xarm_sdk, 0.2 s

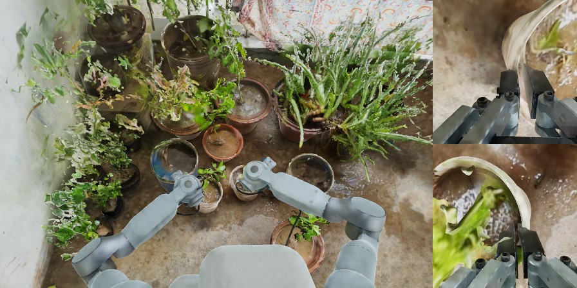R 485 -126 164, 18 -9 -98, -72 -69 -7, 5. L 433 125 155, 16 -4 -99, 60 -79 13, 7. Camera 33 55 1463, 45 -2 -89, -2 -100 1
right.set_servo_cartesian([485.0, -126.1, 163.5, -175.8, -11.0, -46.7])
right.set_gripper_position(39)
left.set_servo_cartesian([432.6, 125.2, 154.7, 172.5, -5.6, 38.2])
left.set_gripper_position(63)

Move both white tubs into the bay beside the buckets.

right.set_servo_cartesian([536.9, -165.1, 165.3, -176.2, -11.4, -55.1])
right.set_gripper_position(0)
left.set_servo_cartesian([467.9, 103.9, 149.8, 170.4, -5.8, 39.9])
left.set_gripper_position(0)
